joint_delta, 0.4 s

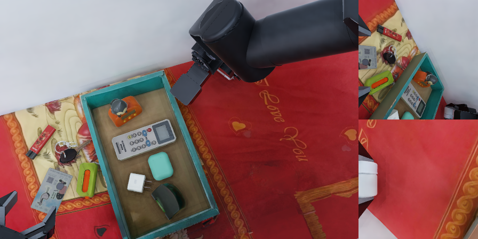R joints -89 -18 132 -76 -12 32 49, 521 -193 33, 16 -29 -94, 87 50 -1, 44. L joints 29 87 -27 -119 48 -14 12, 330 263 102, 69 -48 -54, -61 -79 -8, 70. Camera 145 44 840, 34 -11 -94, -30 -95 0

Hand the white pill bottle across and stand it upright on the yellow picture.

R459331412264465578409487 L462326446429190613612501
